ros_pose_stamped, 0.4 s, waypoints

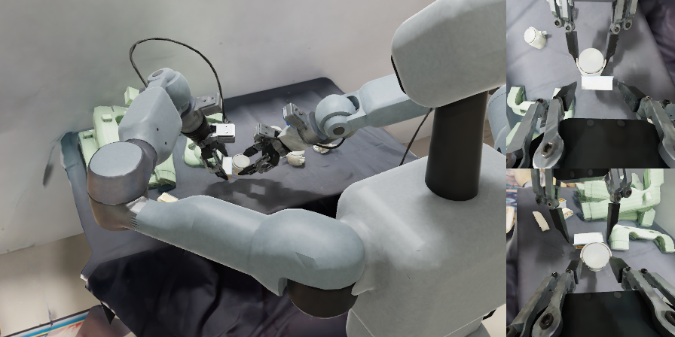R 590 39 59, 51 59 -63, 85 -46 26, 50. L 595 82 68, 4 -46 -89, -87 43 -25, 75. Camera -367 515 900, 69 -37 -62, -47 -88 0
right_pose: {position: {x: 0.5896, y: 0.0395, z: 0.0586}, orientation: {x: -0.747, y: -0.507, z: -0.416, w: 0.111}}
right_gripper: {position: 0.0496}
left_pose: {position: {x: 0.5953, y: 0.0819, z: 0.0680}, orientation: {x: 0.492, y: -0.838, z: 0.211, w: 0.102}}
left_gripper: {position: 0.0751}

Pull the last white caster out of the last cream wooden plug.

right_pose: {position: {x: 0.5896, y: 0.0394, z: 0.0583}, orientation: {x: -0.745, y: -0.509, z: -0.416, w: 0.111}}
right_gripper: {position: 0.0070}
left_pose: {position: {x: 0.5951, y: 0.0810, z: 0.0630}, orientation: {x: 0.492, y: -0.839, z: 0.210, w: 0.099}}
left_gripper: {position: 0.0747}
